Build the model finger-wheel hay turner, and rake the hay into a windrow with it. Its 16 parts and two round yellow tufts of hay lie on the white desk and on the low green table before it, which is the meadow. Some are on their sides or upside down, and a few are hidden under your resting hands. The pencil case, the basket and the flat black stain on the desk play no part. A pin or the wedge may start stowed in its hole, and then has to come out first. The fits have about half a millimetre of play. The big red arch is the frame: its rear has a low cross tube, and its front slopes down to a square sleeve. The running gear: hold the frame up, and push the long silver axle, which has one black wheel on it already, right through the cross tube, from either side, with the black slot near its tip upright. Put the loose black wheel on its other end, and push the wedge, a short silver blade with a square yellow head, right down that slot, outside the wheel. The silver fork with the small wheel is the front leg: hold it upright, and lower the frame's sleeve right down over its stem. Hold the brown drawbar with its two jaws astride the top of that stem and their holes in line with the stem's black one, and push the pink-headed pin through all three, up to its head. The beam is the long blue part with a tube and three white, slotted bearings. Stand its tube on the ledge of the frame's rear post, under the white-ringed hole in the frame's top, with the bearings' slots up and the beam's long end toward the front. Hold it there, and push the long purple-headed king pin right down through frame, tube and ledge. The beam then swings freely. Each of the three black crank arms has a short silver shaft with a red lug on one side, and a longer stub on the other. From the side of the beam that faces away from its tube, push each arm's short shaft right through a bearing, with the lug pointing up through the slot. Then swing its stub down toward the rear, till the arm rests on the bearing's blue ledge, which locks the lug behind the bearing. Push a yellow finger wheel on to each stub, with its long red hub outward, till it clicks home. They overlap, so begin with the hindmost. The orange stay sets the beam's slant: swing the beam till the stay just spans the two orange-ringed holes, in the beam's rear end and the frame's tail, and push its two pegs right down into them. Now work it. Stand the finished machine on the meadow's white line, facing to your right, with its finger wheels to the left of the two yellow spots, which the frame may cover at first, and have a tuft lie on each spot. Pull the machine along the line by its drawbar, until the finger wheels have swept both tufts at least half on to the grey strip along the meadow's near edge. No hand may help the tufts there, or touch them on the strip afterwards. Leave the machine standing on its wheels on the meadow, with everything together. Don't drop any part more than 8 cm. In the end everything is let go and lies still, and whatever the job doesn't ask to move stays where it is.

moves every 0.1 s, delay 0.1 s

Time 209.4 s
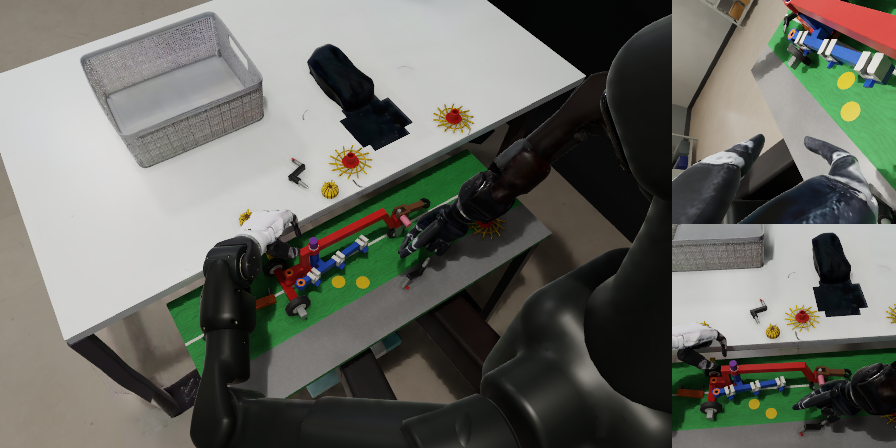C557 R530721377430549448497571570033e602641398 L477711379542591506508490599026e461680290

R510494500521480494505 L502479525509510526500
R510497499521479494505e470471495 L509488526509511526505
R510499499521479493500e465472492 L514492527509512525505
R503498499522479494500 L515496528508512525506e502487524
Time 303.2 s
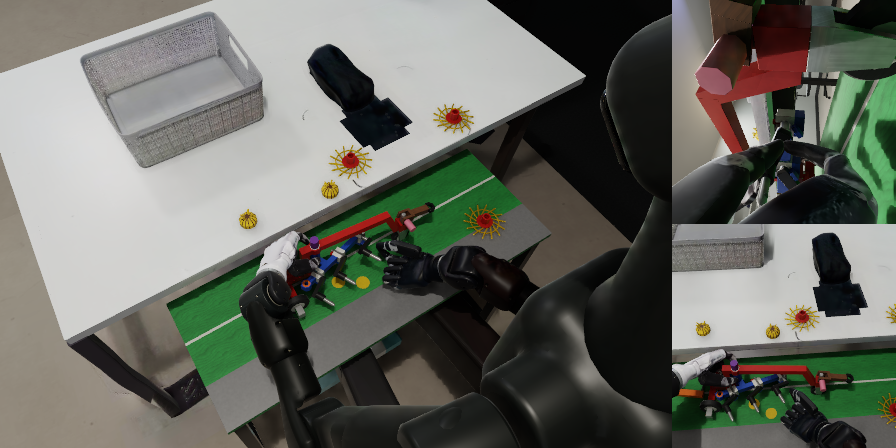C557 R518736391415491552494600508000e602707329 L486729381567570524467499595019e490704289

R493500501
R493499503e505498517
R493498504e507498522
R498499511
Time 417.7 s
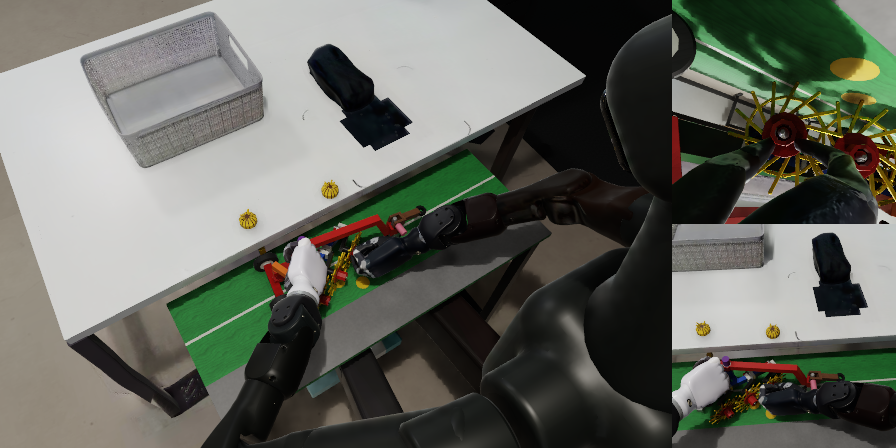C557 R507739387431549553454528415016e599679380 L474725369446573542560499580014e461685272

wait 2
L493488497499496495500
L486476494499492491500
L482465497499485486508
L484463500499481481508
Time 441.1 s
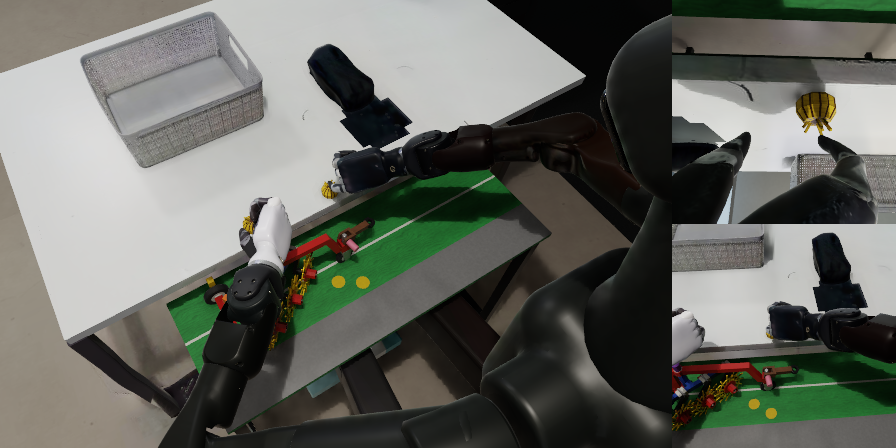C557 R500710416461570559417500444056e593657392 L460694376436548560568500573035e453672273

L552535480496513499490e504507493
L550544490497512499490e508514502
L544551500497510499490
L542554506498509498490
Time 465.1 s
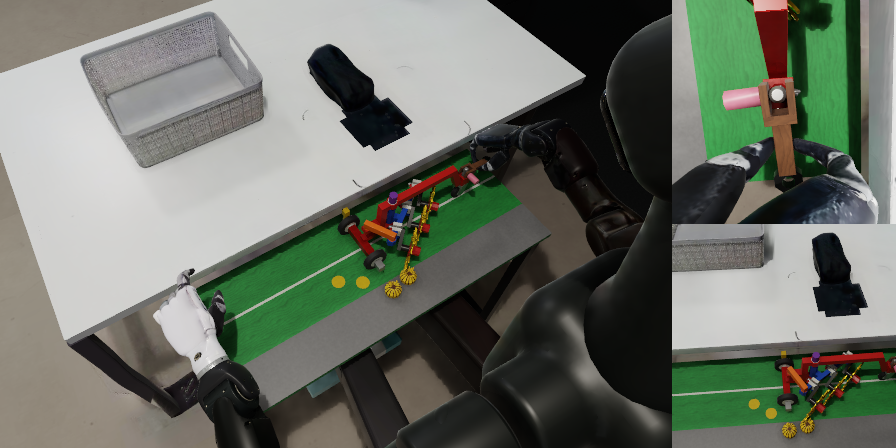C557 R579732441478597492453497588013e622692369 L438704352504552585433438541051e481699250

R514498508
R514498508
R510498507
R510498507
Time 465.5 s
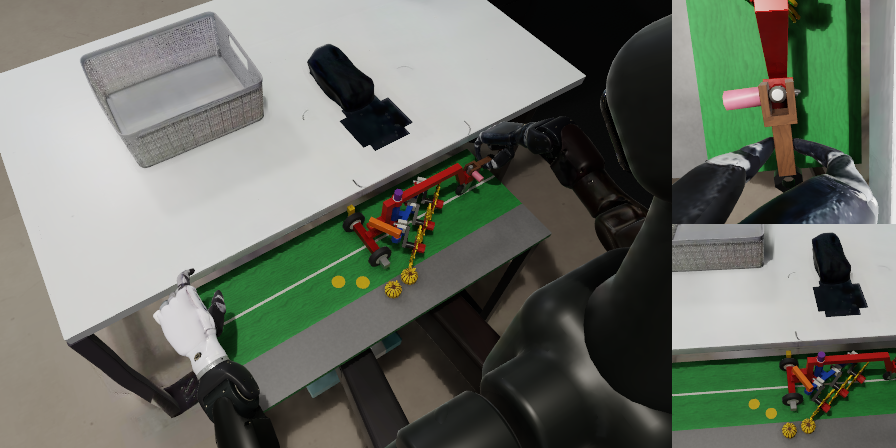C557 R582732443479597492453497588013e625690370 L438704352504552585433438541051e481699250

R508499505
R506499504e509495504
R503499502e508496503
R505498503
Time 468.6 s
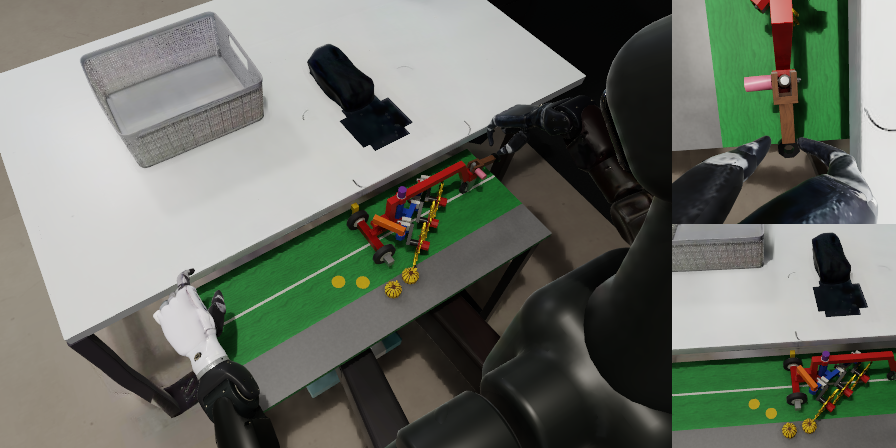C557 R587720445479597491453498588022e631686374 L438704352504552585433438541052e481699250

R503498502
R503498503
R501499502
hold
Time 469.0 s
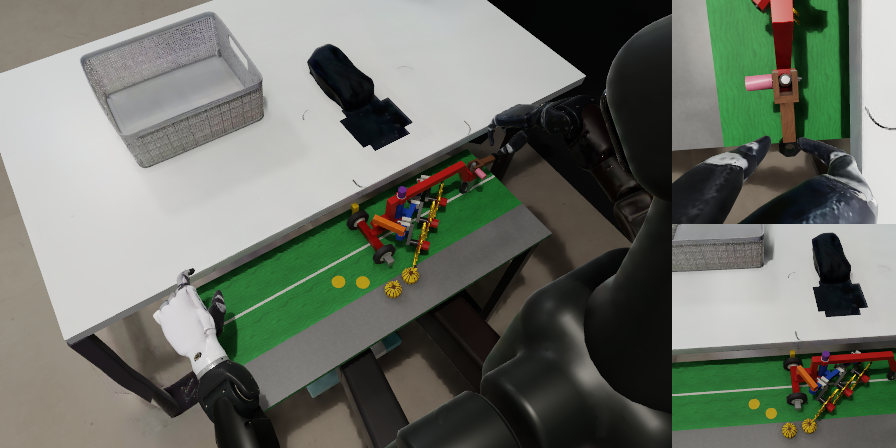C557 R587720445479598492453497588022e633686373 L438704352504552585433438541052e481699250

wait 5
R501502495505504505500
R500504490510508509500
R503515478514511513494
R501524467515512516494
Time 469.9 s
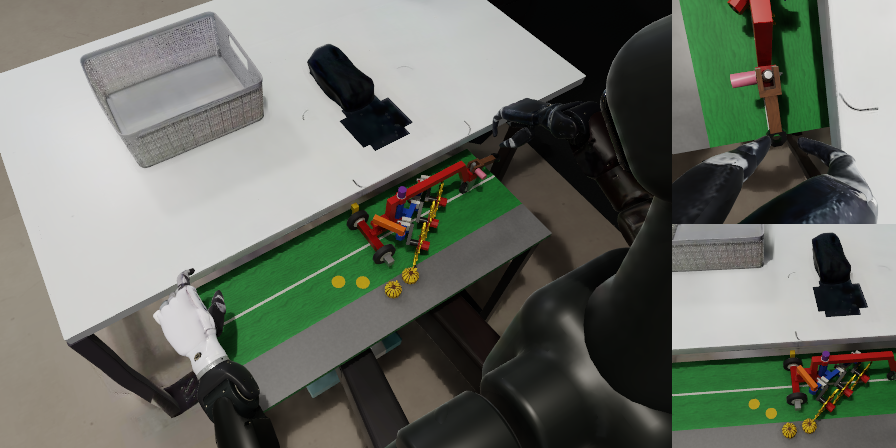C557 R588716447468594512464476590022e634692365 L438704352504552585433438541052e481699250

R502530461514514517489
R500532459514514517490
R497530460514514518493
R497530462514514519500
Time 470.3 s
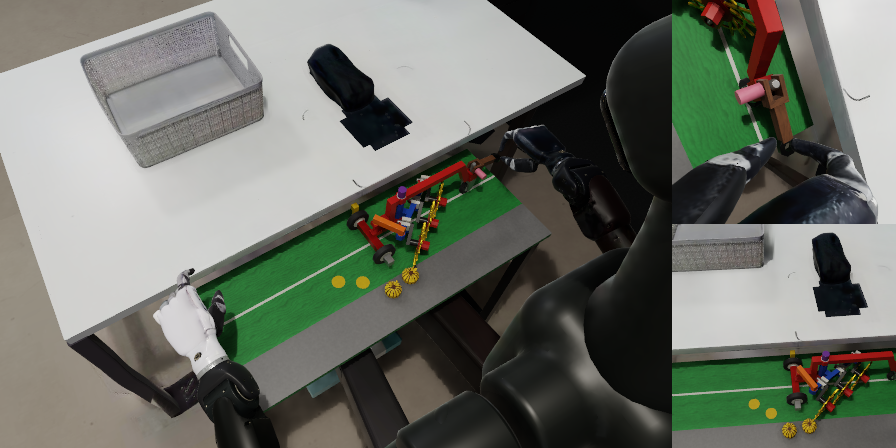C557 R589720439454579541487448584009e633703344 L438704352504552585433438541052e481699250

R495529466514514519496
R492529469514514518500
R487525477513513518500
R483521486513512517500
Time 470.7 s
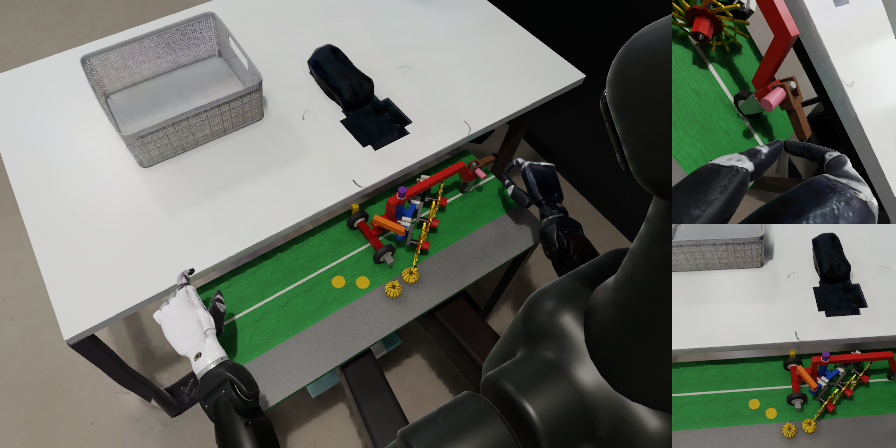C557 R590726429449551570519427566000e623709327 L438704352504552585433438541052e481699250

R480514499509508513500
R477508510504504509500
R483500510502501505500
R490497506
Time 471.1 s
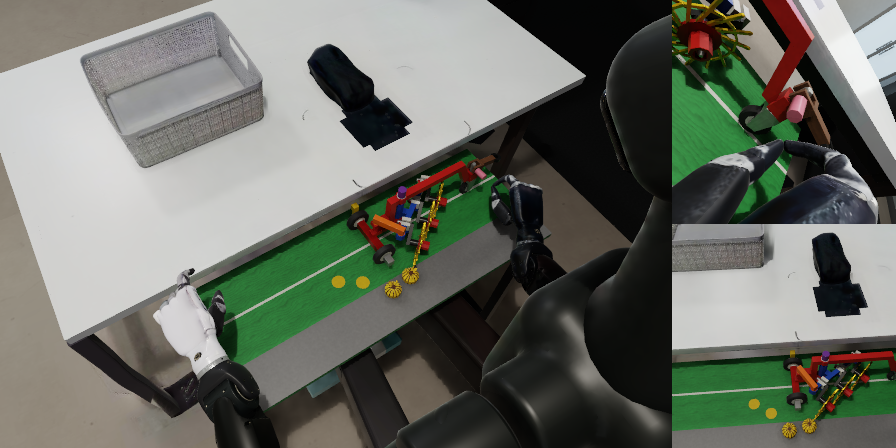C557 R585731429451535580536425555000e612709328 L438704352504552585433438541052e481699250

R496498502
hold
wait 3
R498501502
R497502505
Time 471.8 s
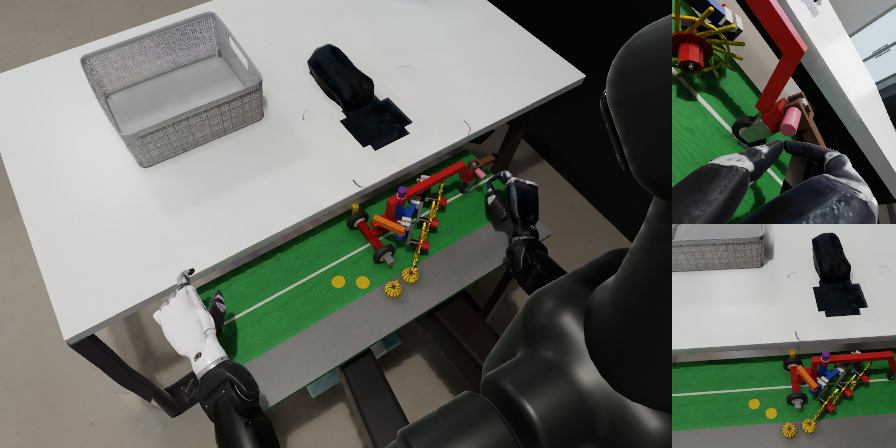C557 R583731430451534580537425554000e611708330 L438704352504552585433438541052e481699250

R496500506
R496499506
R496498506
R496498506
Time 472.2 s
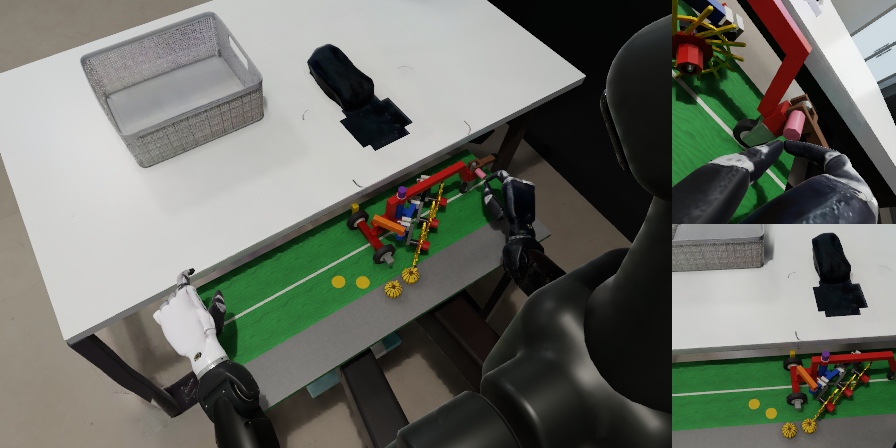C557 R582731431450534580537425555000e609708332 L438704352504552585433438541052e481699250

R497498506
R498499504
R499499503
R500499502
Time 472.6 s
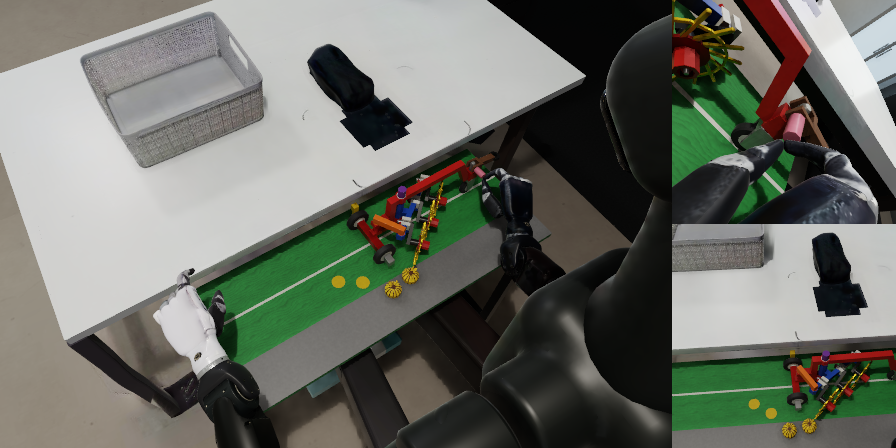C557 R581731433450534580537425555000e609707334 L438704352504552585433438541052e481699250

hold
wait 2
R503499495
R507499489
R510501484
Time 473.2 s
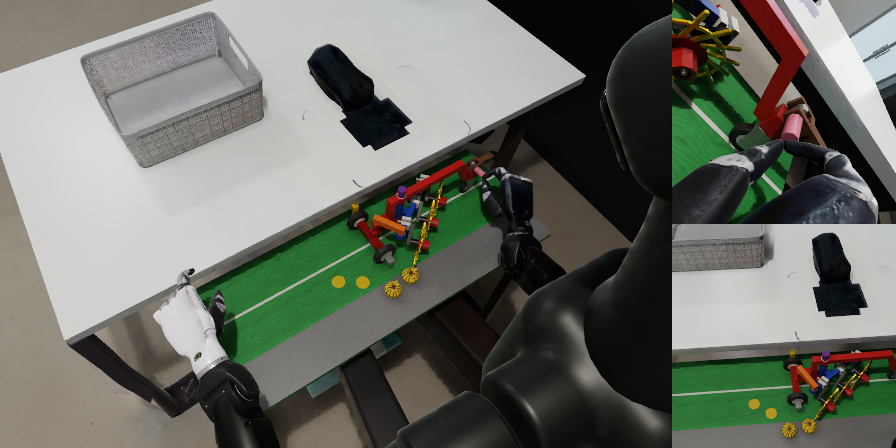C557 R582730433450533580537425554000e609708333 L438704352504552585433438541052e481699250

R512504482
R514496483499500499514
R515487484499500500509
R518470489500500500540
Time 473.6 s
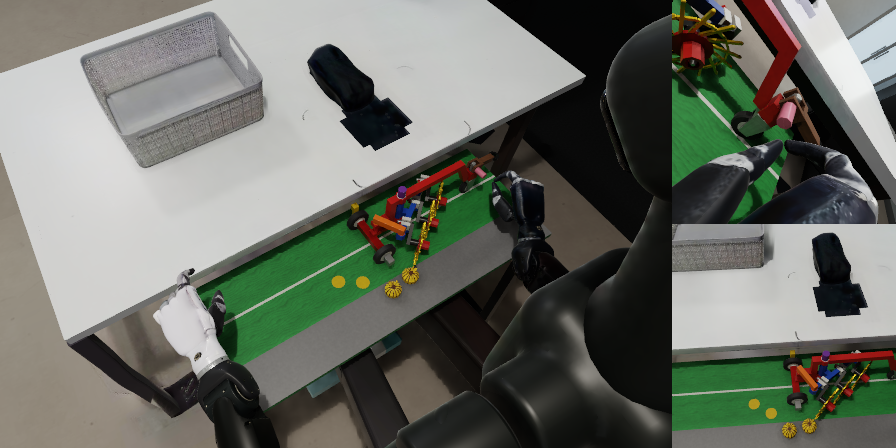C557 R586727428450533580537424554003e613709327 L438704352504552585433438541052e481699250

R519460494499501499540
R518456500500501500525
R514459502501501500510e513500496
R508477501501501499505e510500499
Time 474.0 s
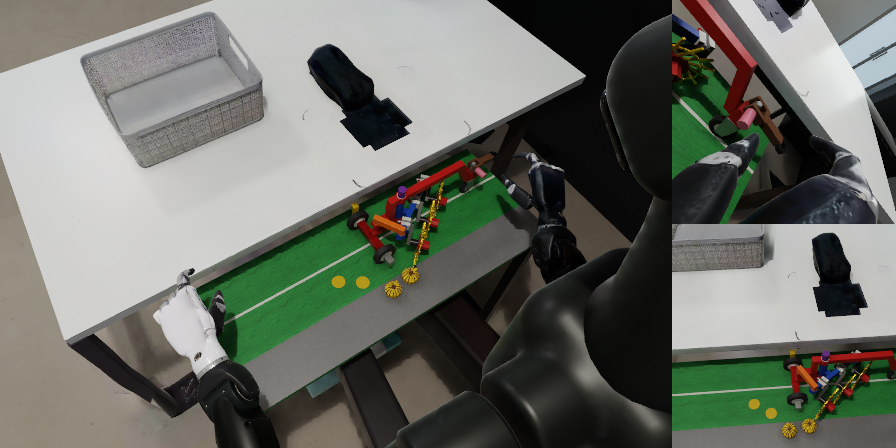C557 R592711427450533580538425555044e617709320 L438704352504552585433438541052e481699250

R505491500
R503502499
R501503499
R501502499
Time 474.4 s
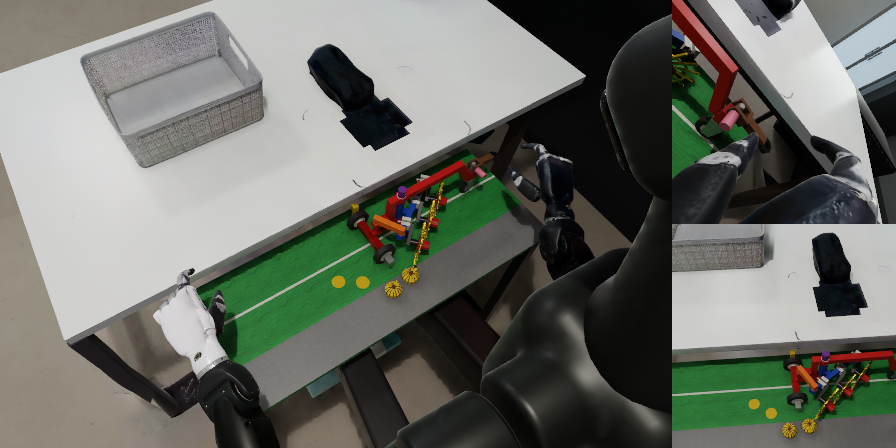C557 R593708427451533581537424553044e619709320 L438704352504552585433438541052e481699250

hold
hold
hold
hold
hold
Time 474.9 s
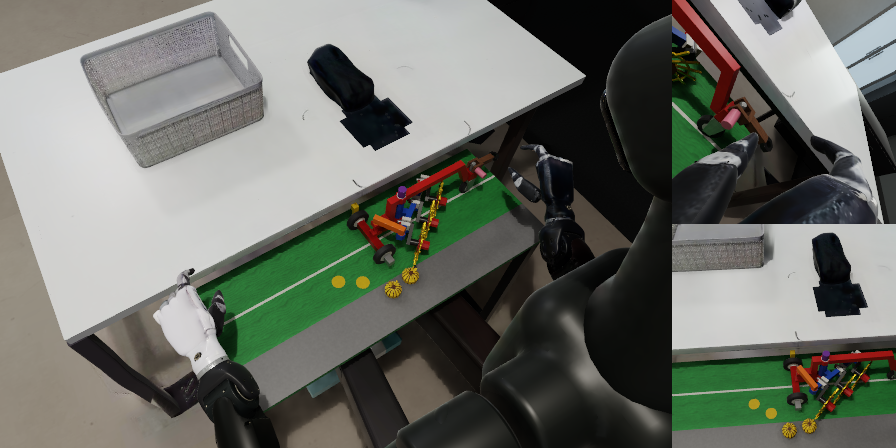C557 R593708427451533580537424554044e619709320 L438704352504552585433438541052e481699250

hold
hold
hold
hold
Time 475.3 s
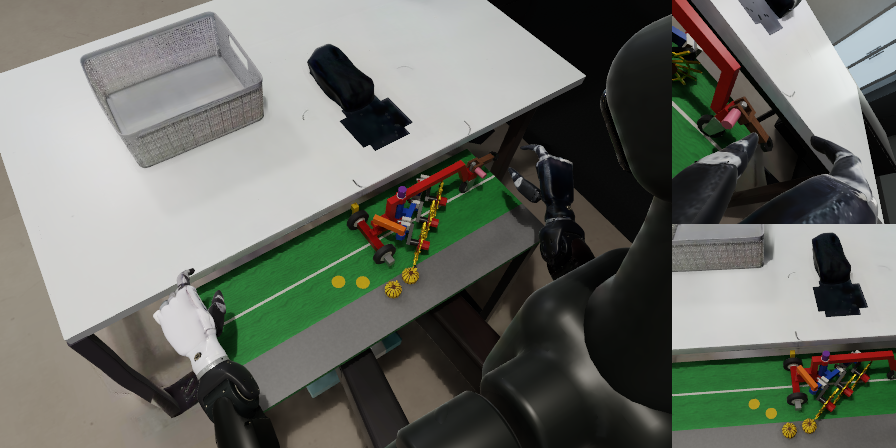C557 R593708427451533580537424554044e619709320 L438704352504552585433438541052e481699250

hold
hold
hold
hold
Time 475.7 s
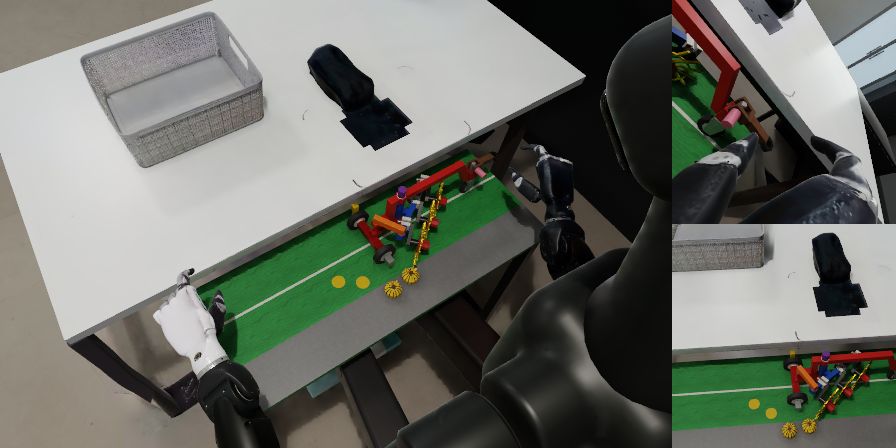C557 R593708427451533580537424554044e619709320 L438704352504552585433438541052e481699250

hold
hold
hold
hold
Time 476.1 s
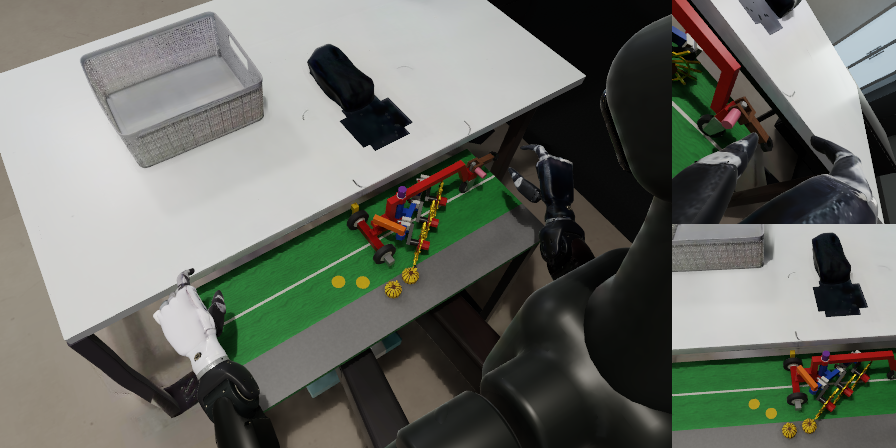C557 R593708427451533580537424554044e619709320 L438704352504552585433438541052e481699250

done
